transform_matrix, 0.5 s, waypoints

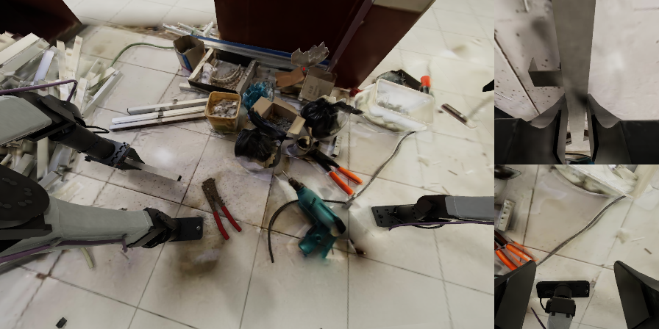R 273 -450 316, 48 -2 -87, -1 -100 1, 87. L 219 529 57, 0 0 -100, 94 -34 0, 20. Camera 30 165 526, 35 -4 -94, -6 -100 3
right matrix: 0.875 -0.014 0.484 0.273 -0.007 -1.000 -0.016 -0.450 0.485 0.010 -0.875 0.316; gripper: 0.087
left matrix: 0.343 0.939 -0.003 0.219 0.939 -0.343 0.004 0.529 0.002 -0.004 -1.000 0.057; gripper: 0.020

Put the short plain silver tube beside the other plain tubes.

right matrix: 0.875 -0.014 0.485 0.273 -0.007 -1.000 -0.016 -0.450 0.485 0.011 -0.874 0.316
left matrix: -0.066 0.998 -0.010 0.362 0.998 0.066 0.000 0.486 0.000 -0.010 -1.000 0.056; gripper: 0.000
